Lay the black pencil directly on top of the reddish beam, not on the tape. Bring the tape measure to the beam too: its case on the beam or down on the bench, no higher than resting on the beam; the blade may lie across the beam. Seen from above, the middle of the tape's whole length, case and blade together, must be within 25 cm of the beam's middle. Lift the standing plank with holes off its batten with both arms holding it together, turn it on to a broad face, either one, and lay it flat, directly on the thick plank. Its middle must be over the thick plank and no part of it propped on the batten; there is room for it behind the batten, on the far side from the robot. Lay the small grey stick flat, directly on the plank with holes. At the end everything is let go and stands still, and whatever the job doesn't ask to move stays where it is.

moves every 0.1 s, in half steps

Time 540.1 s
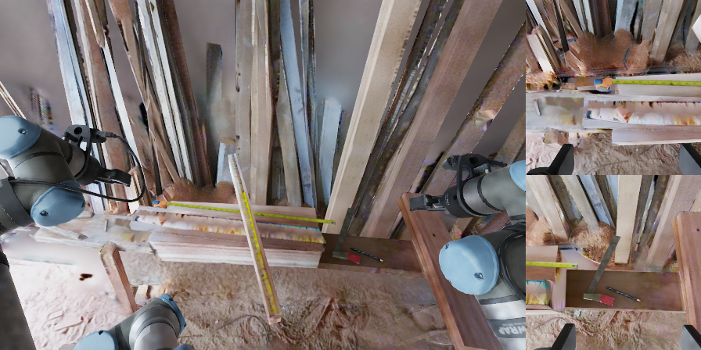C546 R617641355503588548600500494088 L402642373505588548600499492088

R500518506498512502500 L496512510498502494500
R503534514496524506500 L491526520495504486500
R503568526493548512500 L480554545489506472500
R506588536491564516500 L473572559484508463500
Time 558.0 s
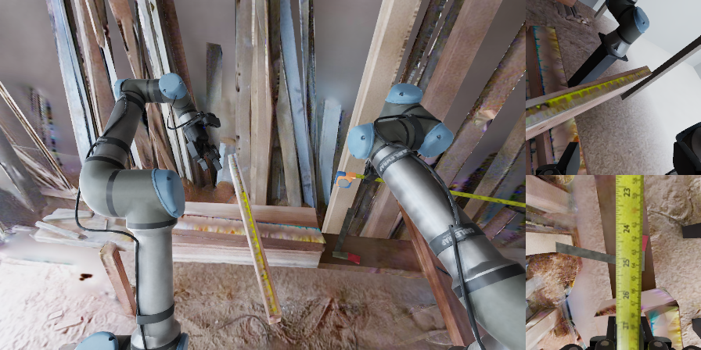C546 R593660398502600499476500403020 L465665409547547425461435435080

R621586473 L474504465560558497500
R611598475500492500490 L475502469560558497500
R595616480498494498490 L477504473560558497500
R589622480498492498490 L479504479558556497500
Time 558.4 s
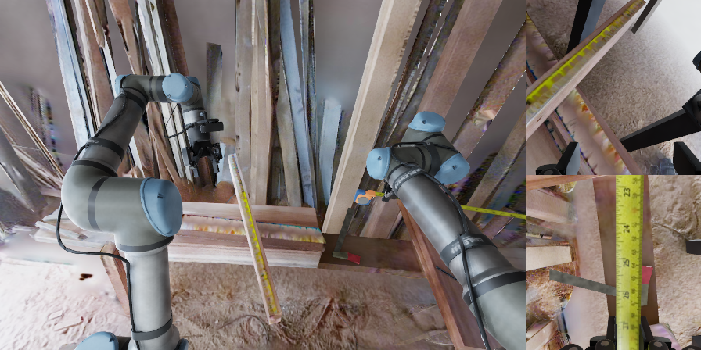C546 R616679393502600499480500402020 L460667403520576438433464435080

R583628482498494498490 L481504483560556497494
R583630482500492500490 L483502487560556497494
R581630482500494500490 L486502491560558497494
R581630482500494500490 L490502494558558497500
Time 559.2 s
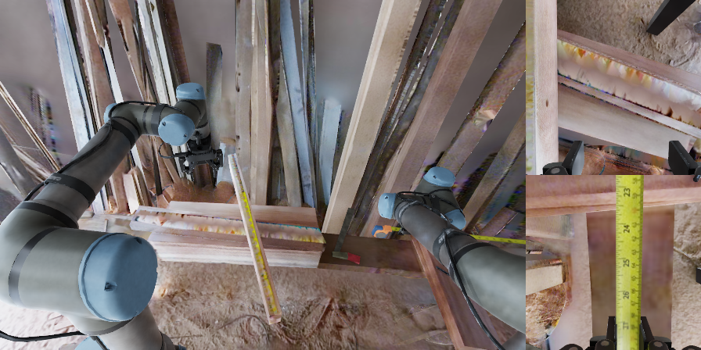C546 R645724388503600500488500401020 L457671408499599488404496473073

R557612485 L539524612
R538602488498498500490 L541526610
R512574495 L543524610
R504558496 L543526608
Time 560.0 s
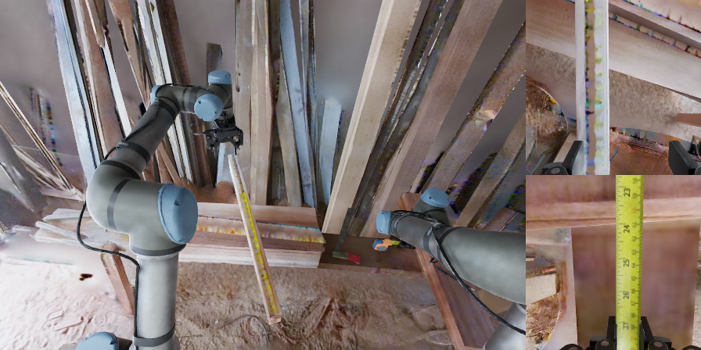C546 R651744387504600500490500401023 L471680448499599489404496473073

R500504496498500500524 L532520579
R500502498498500502519 L525514559
R500502498498500500512 L513508525
R500504498 L509502512
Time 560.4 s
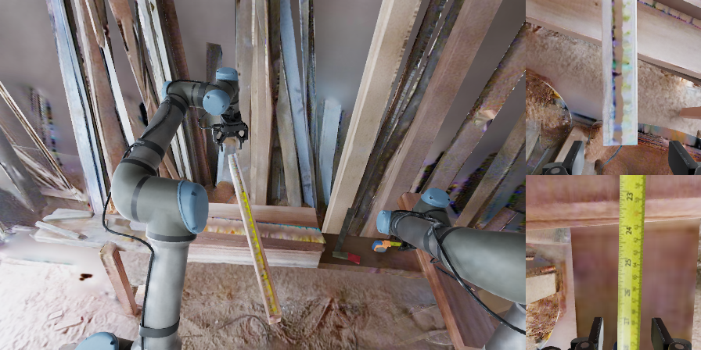C546 R652744387503600500490500401045 L474683458499599489404496473073

R500504498
hold
hold
R498480500
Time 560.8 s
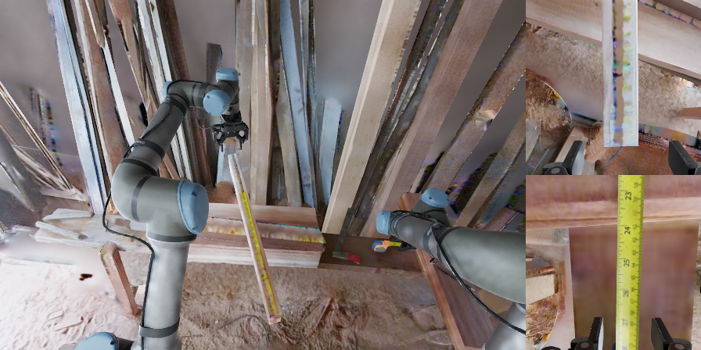C546 R651745386504600499490499401045 L474683458499599489404496473073

R498458500
R484414493502500502506
R471388485502500502506
R436384467500512498508
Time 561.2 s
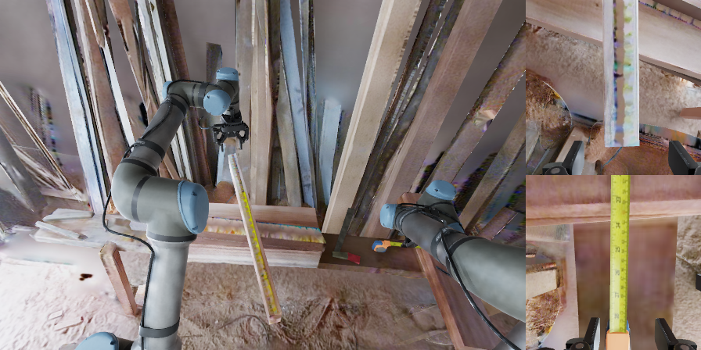C546 R648730384503600499489500401051 L475683457499599489404496473073

R412400454496526496500
R385424439496534494500
R379440435496534496500
R373450432496532496500
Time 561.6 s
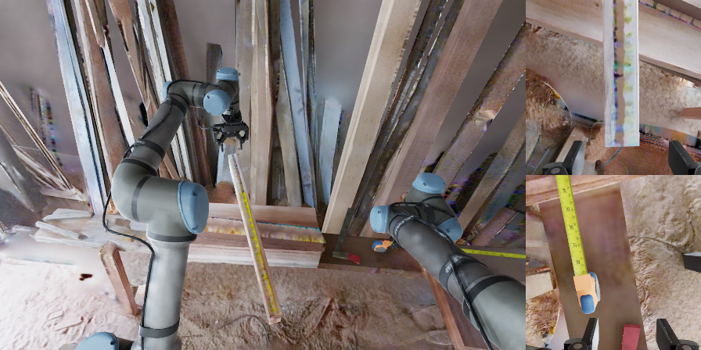C546 R628717374505600496470497405053 L475683457499599489404496473073

R373452432496532496500
R373450430496532496506
R373452430496532496506
R373452432496532496507
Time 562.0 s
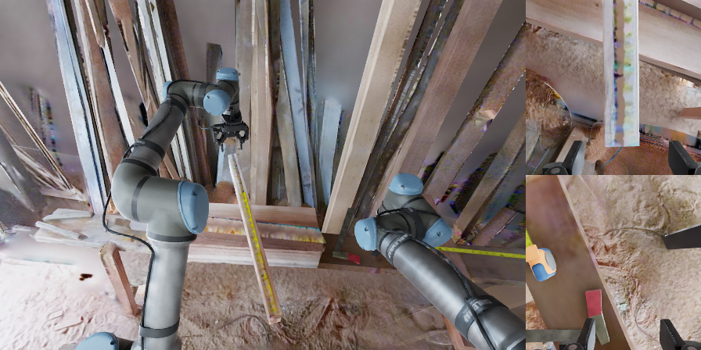C546 R605708361506599492451496413058 L475683457499599489404496473073

R373454432494532496500
R373452432494532496500
R373452430496532496500
R371450432498532496500
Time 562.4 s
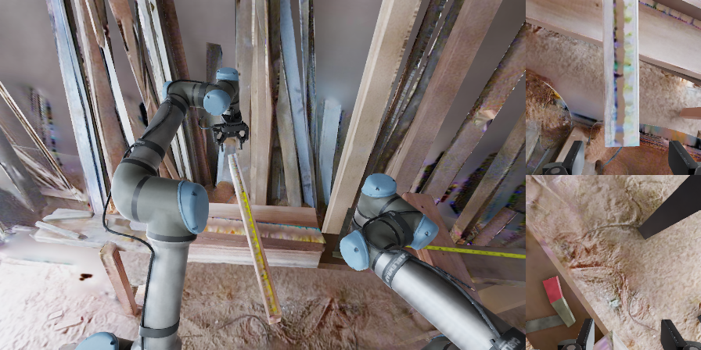C546 R582700349507599487435494424060 L475683457499599489404496473073

R371452432496532496500
R371450432496532496506
R373450432496532496506
R373450432496532496508
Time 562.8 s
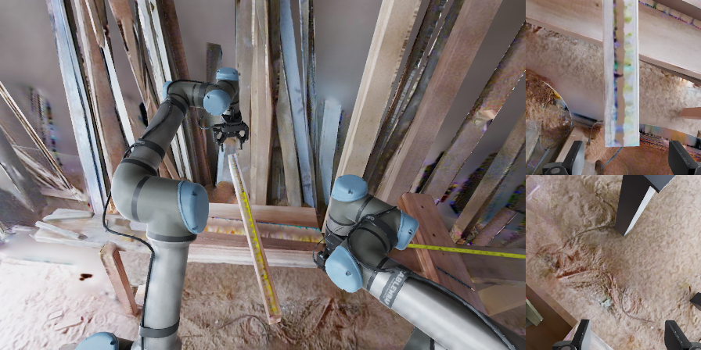C546 R562692338506598483422494437065 L475683457499599489404496473073

R373452432494532496500
R371452432496530496500
R371452430496532496500
R371454430496532496500
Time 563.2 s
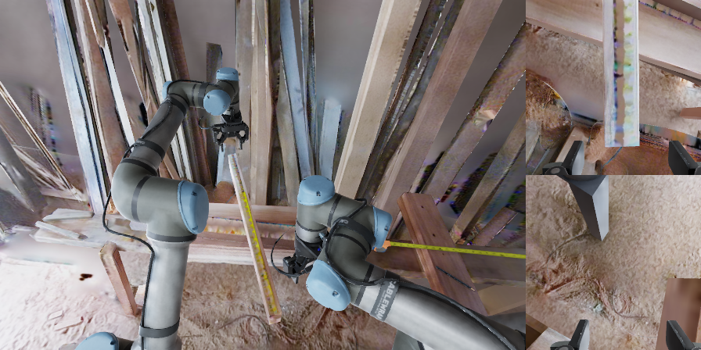C546 R536683324504598479410495456068 L475683457499599489404496473073

R373456430494534496500
R393496433496528496505
R411530434496522496505
R452558454498512498500
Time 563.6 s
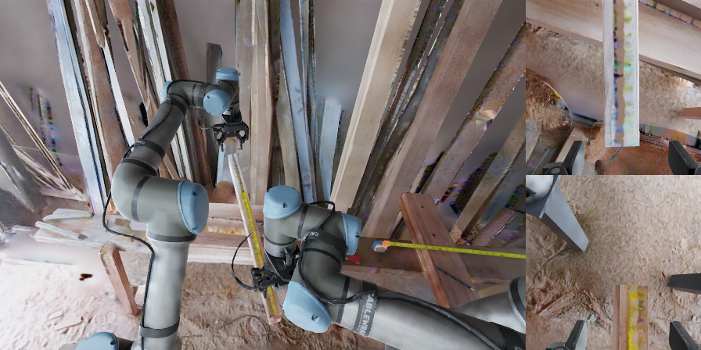C546 R519681314503597476404496471072 L475683457499599489404496473073

R477556471
R500536490
R500516494
hold
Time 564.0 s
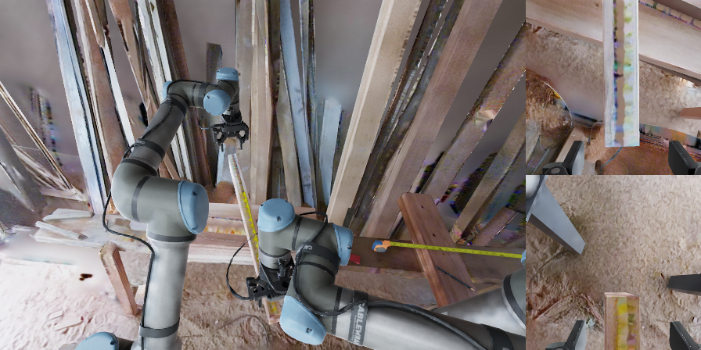C546 R516688310503597475404496473073 L475683457499599489404496473073

hold
R502516496502500494500 L500524502502500492495
R504532492504500490500 L502550502503500484495
R508552490505498486494 L500570498503500484490
R508558490503498488494 L500566496504500490495
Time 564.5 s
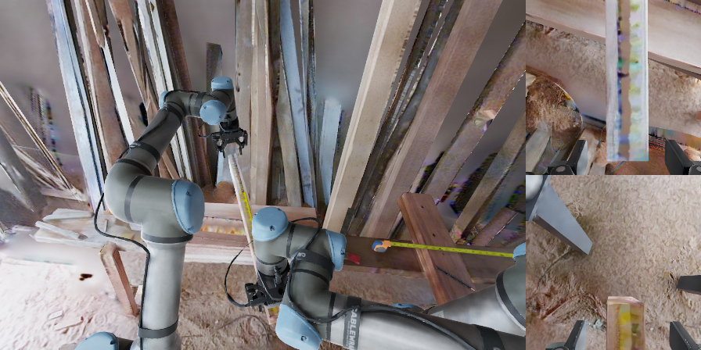C546 R517694309508597477404502473070 L475692457507599490404504473066

R508558490502498492489 L502562496502500498490
R505554488502500496495 L502556496502500500495
R506548490500500500492 L500532498500500500495
R506544490 L500516496
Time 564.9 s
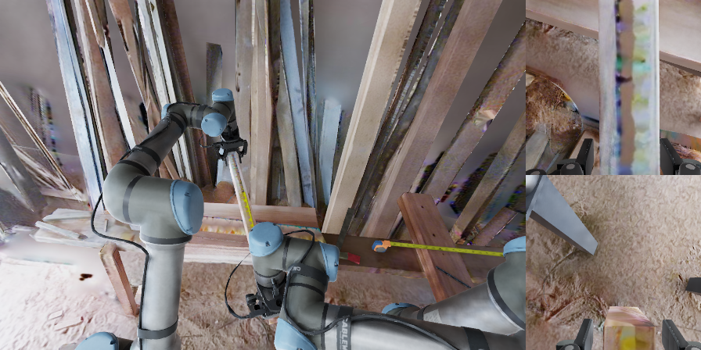C546 R518704307511597478404504472060 L476701457507599490404504473058

R504524494500500500481 L500496500500500500484
R502510498500500500484 L498498500500498500484
R500500500500500500460 L498498500500498500460
R500498502500500500460 L498498500500500500460
